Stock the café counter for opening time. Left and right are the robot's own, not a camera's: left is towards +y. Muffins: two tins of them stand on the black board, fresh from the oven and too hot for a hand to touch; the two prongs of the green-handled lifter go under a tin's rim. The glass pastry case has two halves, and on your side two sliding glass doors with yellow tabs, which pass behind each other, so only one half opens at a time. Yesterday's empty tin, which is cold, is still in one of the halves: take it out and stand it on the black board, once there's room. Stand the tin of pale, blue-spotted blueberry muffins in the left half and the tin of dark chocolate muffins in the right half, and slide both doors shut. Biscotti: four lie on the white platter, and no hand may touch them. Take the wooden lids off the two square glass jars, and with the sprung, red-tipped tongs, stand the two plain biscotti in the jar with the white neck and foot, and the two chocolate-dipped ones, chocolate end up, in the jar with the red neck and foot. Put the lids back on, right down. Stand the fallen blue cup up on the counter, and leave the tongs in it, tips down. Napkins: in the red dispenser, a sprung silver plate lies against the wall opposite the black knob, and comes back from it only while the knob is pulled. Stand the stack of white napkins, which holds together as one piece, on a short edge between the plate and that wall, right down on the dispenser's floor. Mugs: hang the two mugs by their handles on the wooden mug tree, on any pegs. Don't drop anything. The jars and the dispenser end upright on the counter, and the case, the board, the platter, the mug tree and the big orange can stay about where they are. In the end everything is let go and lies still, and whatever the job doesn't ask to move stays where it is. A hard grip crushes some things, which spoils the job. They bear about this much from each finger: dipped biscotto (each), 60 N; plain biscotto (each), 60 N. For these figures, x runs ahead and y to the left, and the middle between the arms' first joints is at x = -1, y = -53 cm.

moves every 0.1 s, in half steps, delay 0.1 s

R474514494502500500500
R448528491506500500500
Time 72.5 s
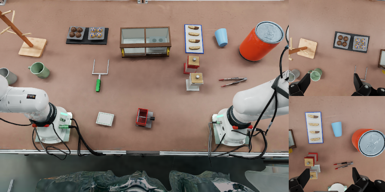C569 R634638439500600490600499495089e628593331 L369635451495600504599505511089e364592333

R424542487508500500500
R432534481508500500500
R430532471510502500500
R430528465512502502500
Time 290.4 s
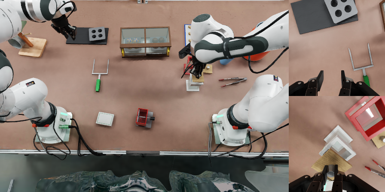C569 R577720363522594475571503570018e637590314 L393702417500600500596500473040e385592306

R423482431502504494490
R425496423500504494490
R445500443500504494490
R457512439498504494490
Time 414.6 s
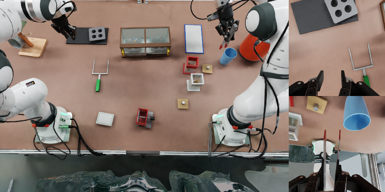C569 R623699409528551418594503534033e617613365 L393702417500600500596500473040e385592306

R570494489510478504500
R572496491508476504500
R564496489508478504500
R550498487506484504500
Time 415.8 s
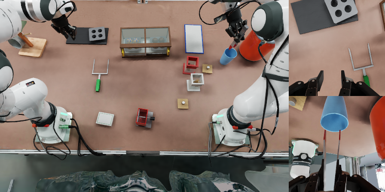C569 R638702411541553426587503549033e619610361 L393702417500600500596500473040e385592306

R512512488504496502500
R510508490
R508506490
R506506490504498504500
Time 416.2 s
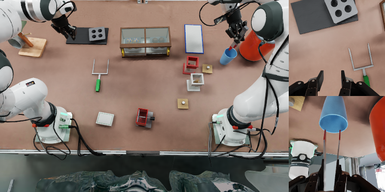C569 R639703411541553426587503550033e619610361 L393702417500600500596500473040e385592306

R506506490504498504500
R506504490
R504498490
R502494492
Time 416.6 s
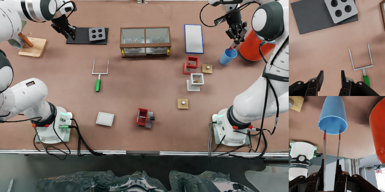C569 R640705410541554427586503550033e620609361 L393702417500600500596500473040e385592306

R498492494
R496496498
hold
hold
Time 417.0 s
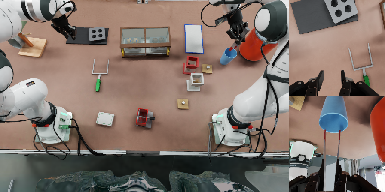C569 R640703409541556428586503551033e620607359 L393702417500600500596500473040e385592306

R500504502
R502504502
R502504502
R500504504
R500504504
R498502504
R498502504
R498502504
R500502504
R500502504
R500502504
R500502504
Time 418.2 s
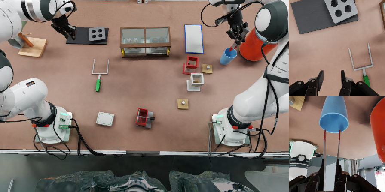C569 R640704409541556427586503551033e620607359 L393702417500600500596500473040e385592306

R500500504
R500500504
hold
hold
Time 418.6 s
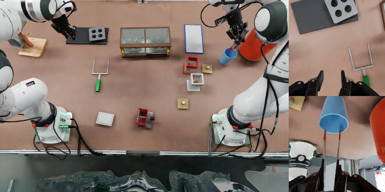C569 R640704409541555427586503551033e620608359 L393702417500600500596500473040e385592306

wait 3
R502512494
R506526492
R508540488
R510550486
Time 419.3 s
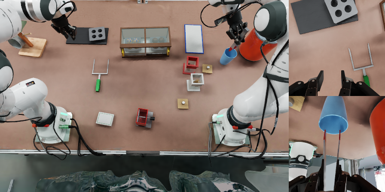C569 R640705410541555427586504551033e620608360 L393702417500600500596500473040e385592306

R508540486
R506526486
R504512490
R504504492
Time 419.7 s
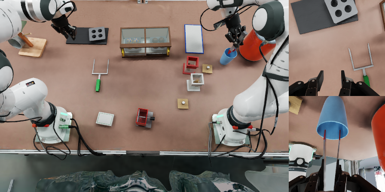C569 R641710409541554427586504551033e620610362 L393702417500600500596500473040e385592306

R504502492
R502502492
R504522490506500500500
R504540490506500502500
R502552490508500504500
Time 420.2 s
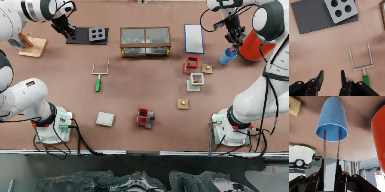C569 R641714409541556428586503551033e620610362 L393702417500600500596500473040e385592306

R502558488508500504500
R500558490506500504500
R498552492506502504500
R498544494
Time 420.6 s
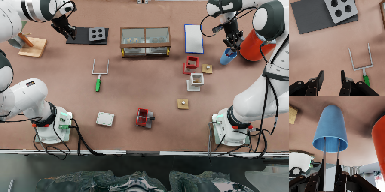C569 R642721408541559430585502552033e621610362 L393702417500600500596500473040e385592306

R498530496
R496528498
R496526498502502504500
R496526500
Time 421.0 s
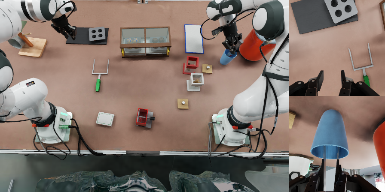C569 R642726408540561431585502552033e621610362 L393702417500600500596500473040e385592306

R496526498
R496526498
R494526498502504502500
R494524498
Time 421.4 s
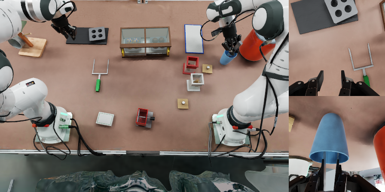C569 R642729408540562432585502552033e621611363 L393702417500600500596500473040e385592306

R494518498
R494512498
R494508498
R494506498
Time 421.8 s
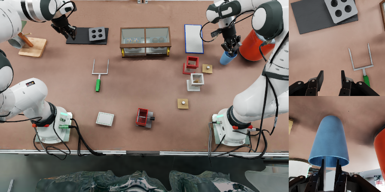C569 R642730407540562433585502552033e621611363 L393702417500600500596500473040e385592306

R494506498
R494506498
R494504498
R496502500
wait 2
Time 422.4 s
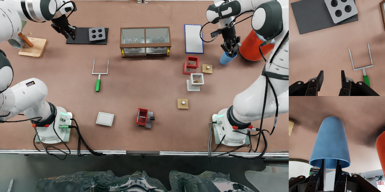C569 R642731407539562432586502551033e621611363 L393702417500600500596500473040e385592306

hold
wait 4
R500498502500500500513
R500498502500500500513
R500500500500500500512
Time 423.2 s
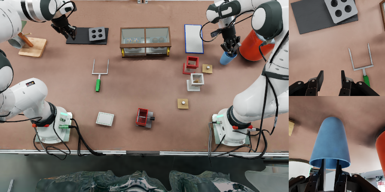C569 R641731407539562432586502551039e621611363 L393702417500600500596500473040e385592306

hold
hold
hold
hold
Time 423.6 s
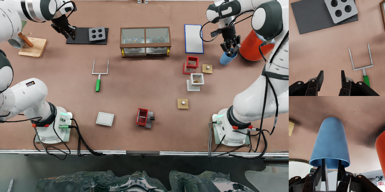C569 R641731407539562432586502551045e621611363 L393702417500600500596500473040e385592306

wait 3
R496490506
R490478514
R486468524
R482460530
R467444554
R451430577
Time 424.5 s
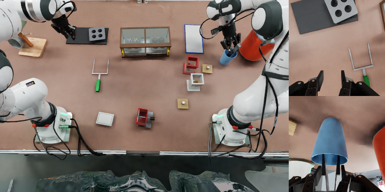C569 R640726411538563432587501550045e620612364 L393702417500600500596500473040e385592306

R435428561506494508505
R422436535514490514505
R424464489522488520505
R431480449528486522500
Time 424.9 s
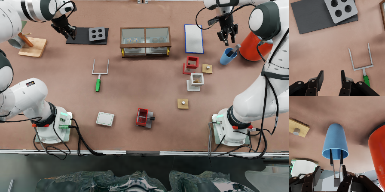C569 R631719419536567435586502550050e619611363 L393702417500600500596500473040e385592306

R451488437526488520500
R457500419528488518500
R457512411532488518500
R457518417530488518500
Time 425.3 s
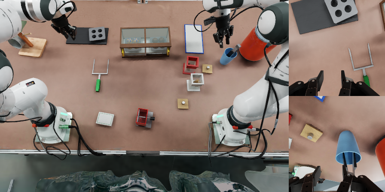C569 R622720414531579447583504555050e619602351 L393702417500600500596500473040e385592306

R455530417530488516500
R453538421532490516500
R453542429532490516500
R461548430528490512500
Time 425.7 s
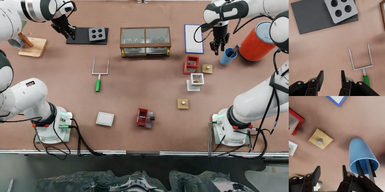C569 R616726406526587459581503559050e620596340 L393702417500600500596500473040e385592306

R469546436524492510500
R475542444520494508500
R479534452516494506500
R486526466512496504500
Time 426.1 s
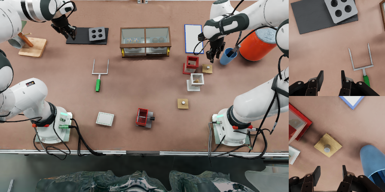C569 R611735399523592469579501561050e620594334 L393702417500600500596500473040e385592306

R488520478508496502500
R492514486506496502500
R492512490506496502500
R492514492
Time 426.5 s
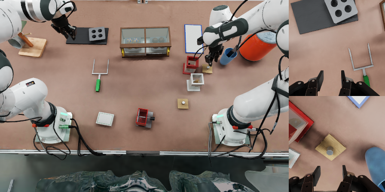C569 R610740396521594472579501562050e620594333 L393702417500600500596500473040e385592306

R492516494
R492520494
R492520494
R494518496
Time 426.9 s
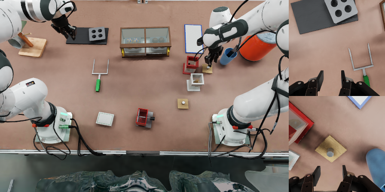C569 R610741396521594473579501562050e620594333 L393702417500600500596500473040e385592306

R494514496
R494510496
R494506496
R494504496
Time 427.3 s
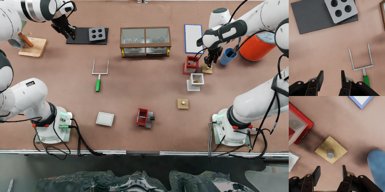C569 R610742396520594472579501561050e620594335 L393702417500600500596500473040e385592306

R496504496
R498504496
hold
hold
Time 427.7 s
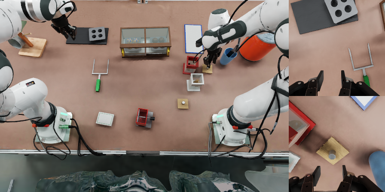C569 R608743396520594473578501562050e620594335 L393702417500600500596500473040e385592306

R504498502
R504498502
R502498502
hold
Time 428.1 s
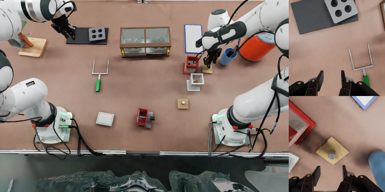C569 R609743396521594473578500563050e620594335 L393702417500600500596500473040e385592306

hold
R498510502
R496520502500502500500
R494532502500504500500
R492542502
R494548500
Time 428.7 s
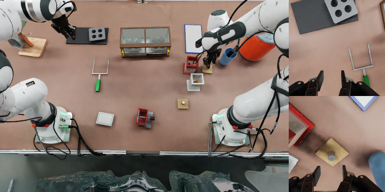C569 R608745396521594474578500562050e619595336 L393702417500600500596500473040e385592306

R496550500
R498536502
R498522502
R500510506
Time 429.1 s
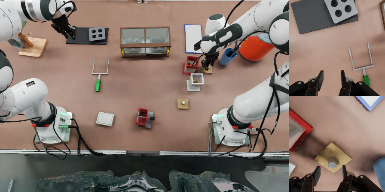C569 R608751395521594474579500562050e619596341 L393702417500600500596500473040e385592306

R500504508
R500502508
R500502508
R500502508
R500502506
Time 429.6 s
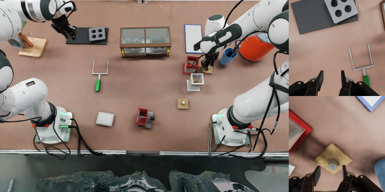C569 R608751396521594474579500562050e618597342 L393702417500600500596500473040e385592306

R502512502
R502522500
R502520498
R502516500
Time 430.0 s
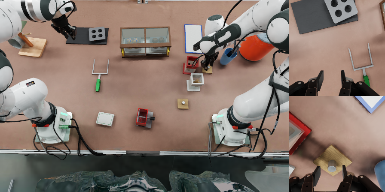C569 R608753396521594473579500562050e618598343 L393702417500600500596500473040e385592306

R502508502500502500460
R502502502500502500460
R502500502500500500460
R502498502500500500467
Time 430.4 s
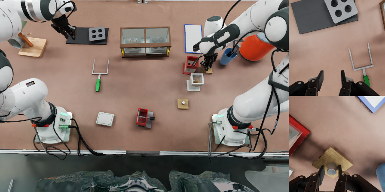C569 R608755396521594473579500561026e618598345 L393702417500600500596500473040e385592306

R502498500500500500482
R502498500500500500482
R502498500500500500482
hold
hold
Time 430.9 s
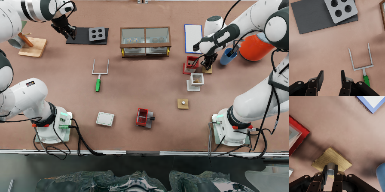C569 R608754396521594473579500561018e618598345 L393702417500600500596500473040e385592306

hold
hold
R498456498
R498414498
R498372498
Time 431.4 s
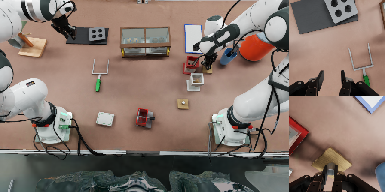C569 R608753397522594472579500561018e618597342 L393702417500600500596500473040e385592306

R498340494
R484328492
R472330488
R438354485500500506490
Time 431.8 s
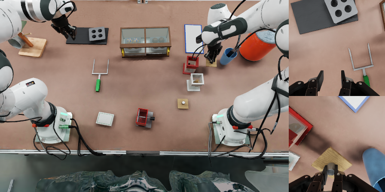C569 R609735399523593473580498561018e620593332 L393702417500600500596500473040e385592306

R408378481500500506490
R392414481498500506490
R388442481
R396462483
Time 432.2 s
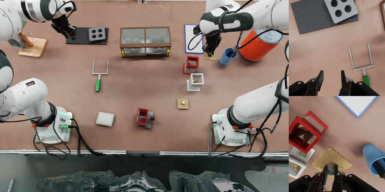C569 R598718399523594475579498561018e620591322 L393702417500600500596500473040e385592306

R408486485496504504490
R418504489496504504490
R426516493494504504490
R434522495492504504490
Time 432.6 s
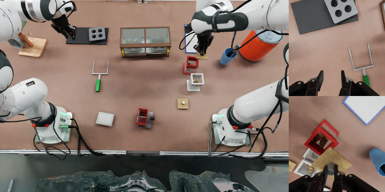C569 R585715398523594476578497562018e618591322 L393702417500600500596500473040e385592306

R440520499494506504490
R452516499494506504490
R464516498496504504490
R472516496496504504490
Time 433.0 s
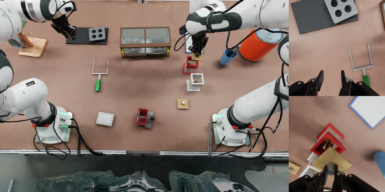C569 R580718398523594474579497562018e616592326 L393702417500600500596500473040e385592306

R476518496496504504490
R476520496496504504490
R476522496498504504490
R476522496498504504490
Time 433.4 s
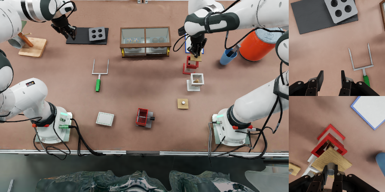C569 R579720398523594474579498561018e615593328 L393702417500600500596500473040e385592306

R478516496
R480510494
R482504494
R482502496
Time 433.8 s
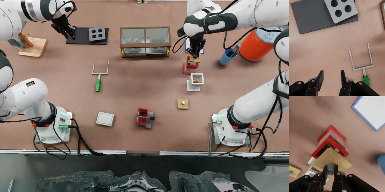C569 R578722398523594473579498561018e615593330 L393702417500600500596500473040e385592306

R482502496
R482502496
R484502496
R488502496
R494500500
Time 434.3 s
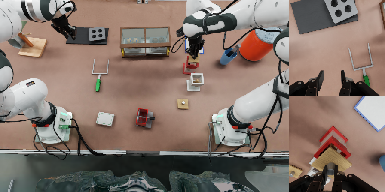C569 R576722397522594473580499561018e615593330 L393702417500600500596500473040e385592306

hold
hold
hold
hold
